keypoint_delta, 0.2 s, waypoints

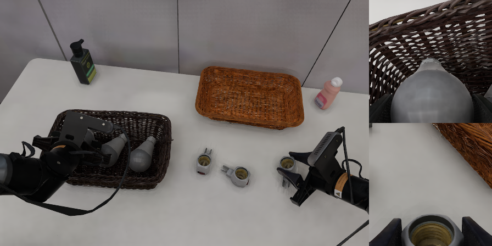R 260 627 305, -55 53 65, 65 -21 73, 46. L -251 581 343, -10 70 71, 95 28 -14, 58. Camera 675, 0 83 56, 100 0 0

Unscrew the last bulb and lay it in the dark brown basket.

R492505487485482493478496490 L503516509495507492504509492
